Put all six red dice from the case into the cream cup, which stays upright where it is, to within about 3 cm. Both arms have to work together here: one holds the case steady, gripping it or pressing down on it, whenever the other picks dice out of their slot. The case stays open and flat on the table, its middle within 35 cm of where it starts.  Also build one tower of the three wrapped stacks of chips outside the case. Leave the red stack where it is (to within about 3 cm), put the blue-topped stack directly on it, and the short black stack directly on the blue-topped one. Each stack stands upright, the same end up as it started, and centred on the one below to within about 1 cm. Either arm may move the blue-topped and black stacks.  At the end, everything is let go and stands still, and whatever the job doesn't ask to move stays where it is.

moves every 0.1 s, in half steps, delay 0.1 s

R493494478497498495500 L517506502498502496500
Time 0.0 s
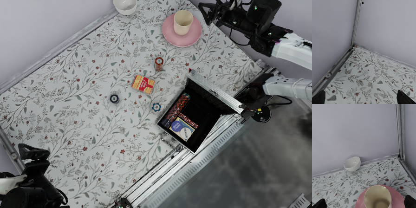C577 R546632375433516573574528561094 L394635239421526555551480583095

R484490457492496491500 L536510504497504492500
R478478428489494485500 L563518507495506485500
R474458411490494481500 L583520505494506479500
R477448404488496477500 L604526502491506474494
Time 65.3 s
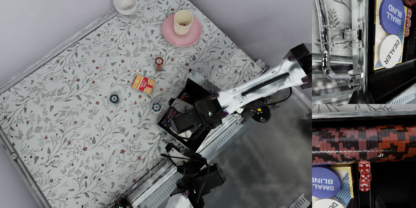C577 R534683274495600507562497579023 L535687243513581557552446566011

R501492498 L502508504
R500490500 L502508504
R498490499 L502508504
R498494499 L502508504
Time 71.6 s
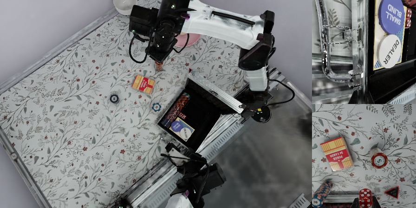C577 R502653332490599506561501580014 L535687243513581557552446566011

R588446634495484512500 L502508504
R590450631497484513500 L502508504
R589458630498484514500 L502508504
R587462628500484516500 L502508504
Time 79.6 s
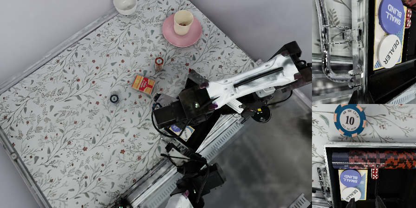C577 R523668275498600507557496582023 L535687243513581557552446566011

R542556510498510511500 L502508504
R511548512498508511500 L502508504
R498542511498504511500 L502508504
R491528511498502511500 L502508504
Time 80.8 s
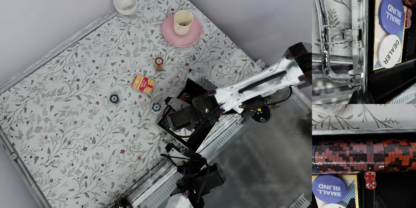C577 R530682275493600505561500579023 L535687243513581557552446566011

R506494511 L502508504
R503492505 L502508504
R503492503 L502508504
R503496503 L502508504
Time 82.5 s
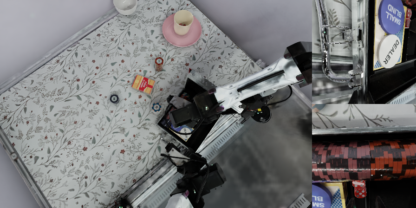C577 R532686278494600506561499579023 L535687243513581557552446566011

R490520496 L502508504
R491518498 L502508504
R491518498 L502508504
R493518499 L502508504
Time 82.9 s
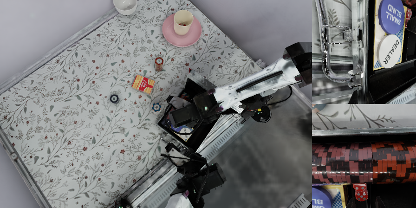C577 R532687277493600505561500579023 L535687243513581557552446566011

R493516499 L502508504
R496508499 L502508504
R496504499 L502508504
R496504499 L502508504
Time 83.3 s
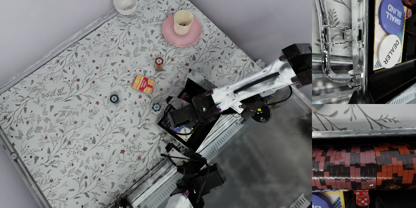C577 R531688277494600506561499579023 L535687243513581557552446566011

R497506500 L502508504
R497504500 L502508504
R496504499 L502508504
R496504499 L502508504
R497504500 L502508504
R497504500 L502508504
R497504500 L502508504
R497504500 L502508504
R497504500502500501492 L502508504
R498504499502500501492 L502508504
R500504500503500500489 L502508504
R500504500501500498491 L502508504
R500504500500500500491 L502508504
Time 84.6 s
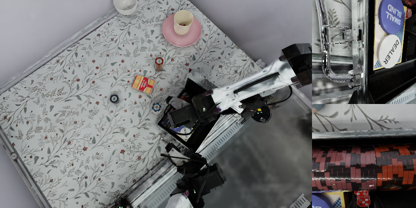C577 R531688277493600506561499579019 L535687243513581557552446566011

R500504500500500500492 L502508504
L502508504
R501496498 L502508504
R501488498 L502508504
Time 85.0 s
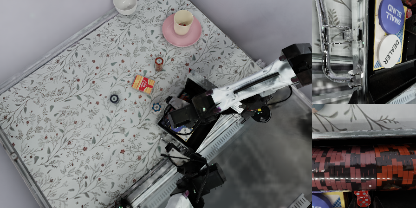C577 R531688277493600506561499579018 L535687243513581557552446566011

R500468497 L502508504
R498450499 L502508504
R490418496 L502508504
R480386493502500501490 L502508504
R458362490506498502500 L502508504
R444364488509498502500 L502508504
R432382496510496498500 L502508504
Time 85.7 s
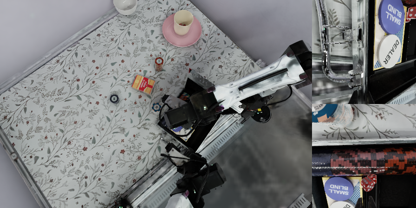C577 R524675275490599506561501579005 L535687243513581557552446566011

R428402504512496495505 L502508504
R438416531512494495505 L502508504
R500500500500500500500 L502508504
R500500500500500500500 L502508504
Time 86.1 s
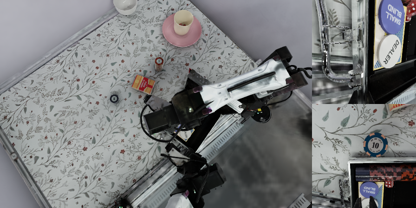C577 R507664274485598510560501580008 L535687243513581557552446566011

R516504490 L502508504
R482460481495498509500 L502508504
R483454486494500513500 L502508504
R495464490495500509500 L502508504
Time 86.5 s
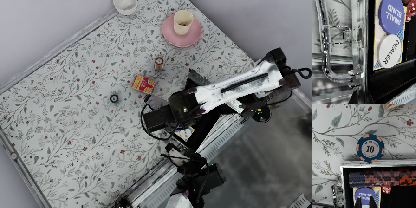C577 R510669275490599511560497580008 L535687243513581557552446566011

R498466490496500507500 L502508504
R498466490495500506500 L502508504
R498476493496500505500 L502508504
R503496500500500500500 L502508504
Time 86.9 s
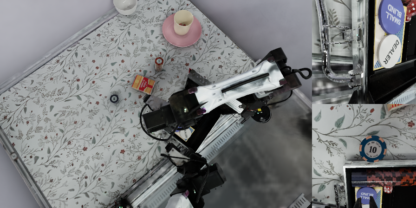C577 R509667274488599511560499580008 L535687243513581557552446566011

R509512505 L502508504
R510514506 L502508504
R510514506 L502508504
R510512506 L502508504
R509510505 L502508504
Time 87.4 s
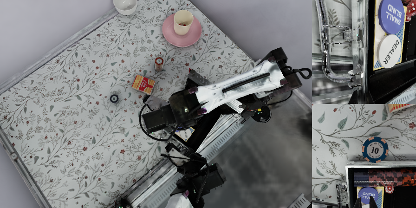C577 R508667274487599511560499580008 L535687243513581557552446566011

R509508505 L502508504
R509506505 L502508504
R505502504 L502508504
L502508504
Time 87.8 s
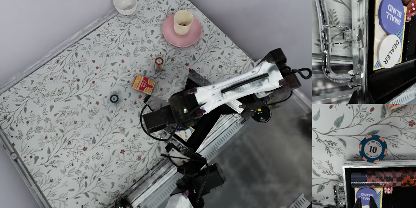C577 R509669274489599511560498580008 L535687243513581557552446566011

R499494502 L502508504
R500494500 L502508504
R500494500 L502508504
R500494500 L502508504
R500494500 L502508504
R500496500 L502508504
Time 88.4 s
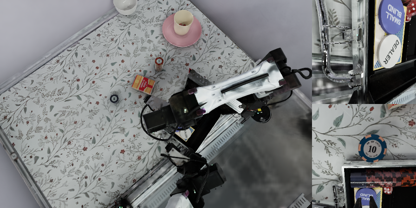C577 R509669274489599511560498580008 L535687243513581557552446566011

L502508504
L502508504
L502508504
R523496498505496497500 L502508504
R544492498510494495500 L502508504
R574490497517488493518 L502508504
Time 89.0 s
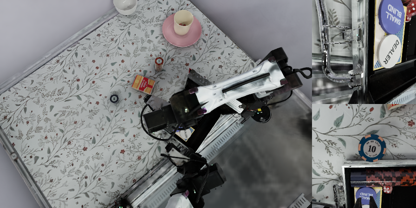C577 R510668274489599511560498580008 L535687243513581557552446566011

R595488495523484491518 L502508504
R588500502521486491518 L502508504
R570512510521490491508 L502508504
R543538524515496492505 L502508504
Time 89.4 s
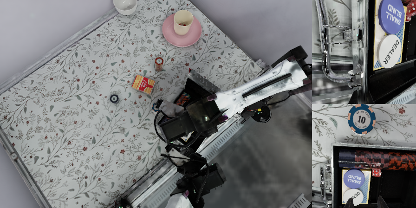C577 R522667272489598517552491585030 L535687243513581557552446566011

R520558528512500495500 L502508504
R507564525508502497500 L502508504
R493558518 L502508504
R484544513 L502508504
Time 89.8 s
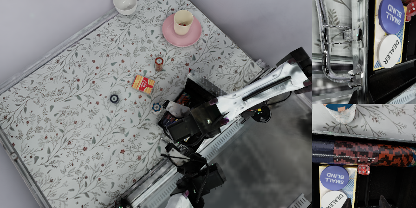C577 R528675275493597522550484585032 L535687243513581557552446566011

R484538513 L502508504
R488530511 L502508504
R491522511 L502508504
R494516510 L502508504
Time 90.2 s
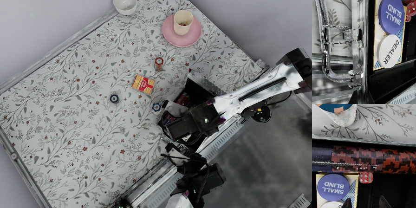C577 R527678275491597521551486585032 L535687243513581557552446566011

R496516510 L502508504
R499516510504500495500 L502508504
R501516511504500495500 L502508504
R501516511505500494500 L502508504
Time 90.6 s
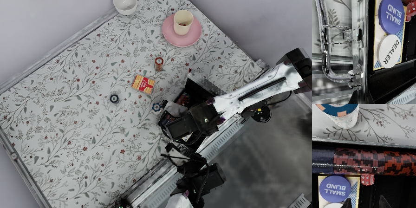C577 R526678276490597521551487585032 L535687243513581557552446566011

R502514507504500495500 L502508504
R502512504 L502508504
R502506501 L502508504
L502508504
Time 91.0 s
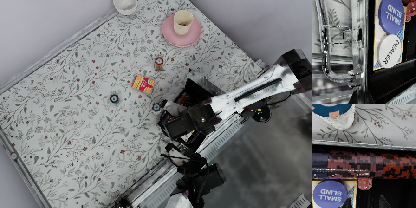C577 R526679277491597523551485585032 L535687243513581557552446566011

L502508504
L502508504
R499512502 L502508504
R496524505 L502508504
R495530506 L502508504
R493530505 L502508504
R492522503 L502508504
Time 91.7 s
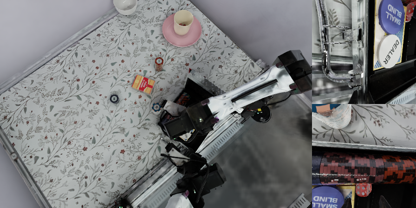C577 R527683278493597523551483585032 L535687243513581557552446566011

R492516501 L502508504
R492512501 L502508504
R494512500 L502508504
R494508500 L502508504
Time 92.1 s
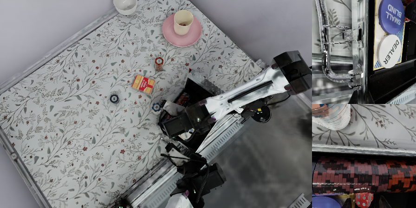C577 R526686278492597523551484585032 L535687243513581557552446566011

R497504500 L502508504
R497504500 L502508504
R497504500 L502508504
R497504500 L502508504
R497504500 L502508504
R497504500 L502508504
L502508504
L502508504
L502508504
L502508504
L502508504
L502508504
R498504499500500500490 L502508504
R498504499500500500490 L502508504
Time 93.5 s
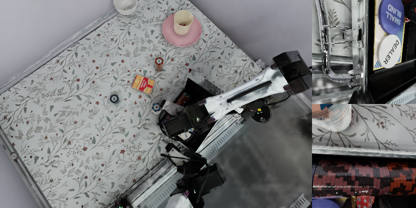C577 R525686278491597523551484585031 L535687243513581557552446566011

R502504501501500498486 L502508504
R506504502501500496492 L502508504
R509502502501500496489 L502508504
R510502504502500494494 L502508504
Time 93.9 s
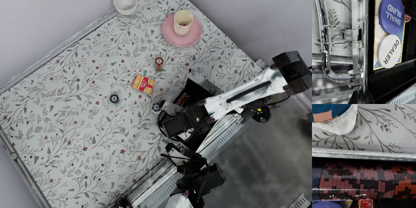C577 R524686278489597522551486585015 L535687243513581557552446566011

R510502504501500496495 L502508504
R509502502501500496495 L502508504
R506502502 L502508504
R506502502500500497505 L502508504
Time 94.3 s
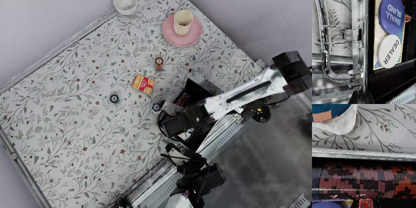C577 R524686278490597522551486585014 L535687243513581557552446566011

R506502502 L502508504
R506502502 L502508504
R506502502 L502508504
R504502501 L502508504
R506502502 L502508504
R504502501 L502508504
R504502501 L502508504
R504502501 L502508504
R504502501 L502508504
R504502501 L502508504
R504502501 L502508504
R504502501 L502508504
R504492498 L502508504
R504484495 L502508504
R504464495 L502508504
R503446497 L502508504
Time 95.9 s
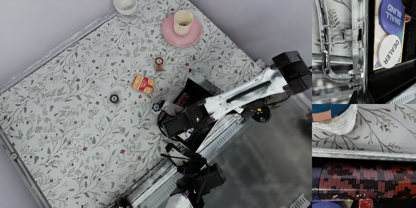C577 R525686278490597523551485585014 L535687243513581557552446566011

R491414495 L502508504
R472386489498500509500 L502508504
R440360490497498516500 L502508504
R425350498498496517500 L502508504
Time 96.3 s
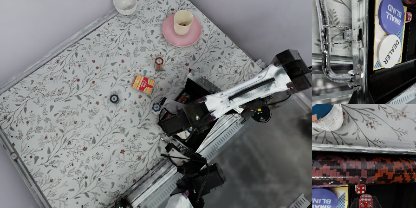C577 R525676279496597525551481584014 L535687243513581557552446566011

R404350523501496520500 L502508504
R393356547506494518500 L502508504
R402368574507494519500 L502508504
R413376589507492519500 L502508504
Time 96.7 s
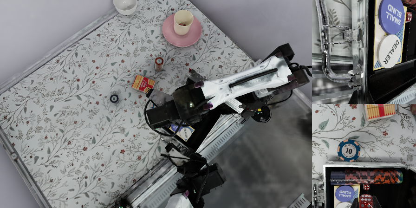C577 R511660283491597524552484584014 L535687243513581557552446566011

R444392605505490515500 L502508504
R459402615504490517500 L502508504
R483422633501490514500 L502508504
R498434646500492513500 L502508504
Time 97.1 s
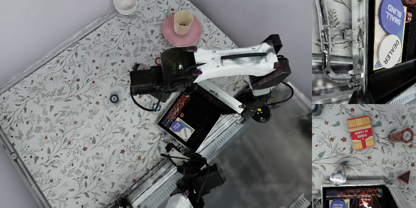C577 R503649302490596525553484583014 L535687243513581557552446566011

R512444651497492513500 L502508504
R522444649494492516500 L502508504
R536446642493492518500 L502508504
R536444639494492522500 L502508504
